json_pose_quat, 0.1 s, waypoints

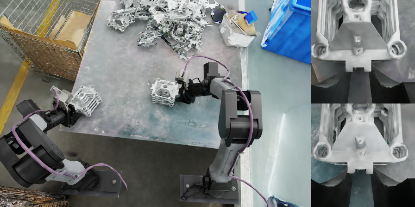R 380 -98 25, 12 83 -55, 98 -20 -9, 27. L 273 340 33, 70 -42 -58, -45 -89 10, 27. Camera -24 -14 875, 39 2 -92, 5 -100 1
{"right": {"position": [0.380, -0.098, 0.025], "rotation": [0.329, -0.695, -0.540, -0.341], "gripper": 0.027}, "left": {"position": [0.273, 0.340, 0.033], "rotation": [0.151, 0.868, -0.183, 0.435], "gripper": 0.027}}

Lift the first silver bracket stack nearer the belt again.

{"right": {"position": [0.391, -0.095, 0.054], "rotation": [0.320, -0.675, -0.550, -0.374], "gripper": 0.000}, "left": {"position": [0.288, 0.348, 0.064], "rotation": [0.129, 0.843, -0.206, 0.479], "gripper": 0.000}}
